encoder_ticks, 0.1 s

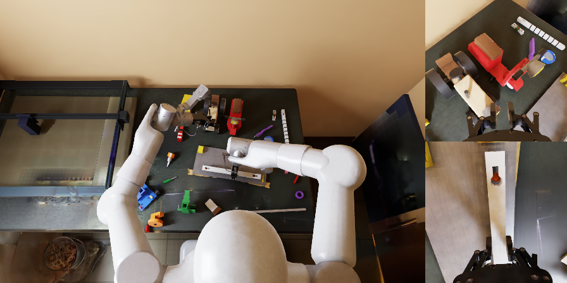R joints 95 11 -124 -77 -110 -53 -30, 424 -38 44, -2 1 -100, -99 17 2, 20. L joints -60 24 52 -60 -38 47 -39, 617 63 161, 37 -63 -68, -75 -63 18, 17. Camera 36 52 1191, 42 0 -91, 0 -100 0
3126,2175,638,1170,796,1440,1708,20,1365,2325,2642,1370,1611,2585,1608,17

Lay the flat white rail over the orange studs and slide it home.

3122,2165,620,1180,813,1455,1718,0,1365,2325,2642,1370,1611,2585,1608,17
